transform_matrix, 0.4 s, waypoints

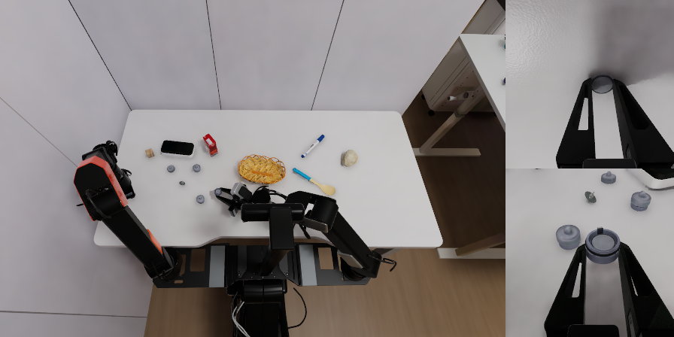R 231 146 53, 43 89 -16, 90 -43 0, 25. L 245 475 13, 1 1 -100, 88 48 1, 18. Camera -167 38 937, 49 -1 -87, 0 -100 1
right matrix: 0.070 0.902 0.427 0.231 0.144 -0.433 0.890 0.146 0.987 -0.001 -0.160 0.053; gripper: 0.025
left matrix: -0.483 0.875 0.013 0.245 0.875 0.483 0.008 0.475 0.000 0.015 -1.000 0.013; gripper: 0.018

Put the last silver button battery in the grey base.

right matrix: 0.067 0.904 0.423 0.231 0.143 -0.428 0.892 0.146 0.987 0.001 -0.158 0.052; gripper: 0.000
left matrix: -0.418 0.909 0.000 0.241 0.908 0.418 -0.004 0.457 -0.003 -0.002 -1.000 0.024; gripper: 0.012
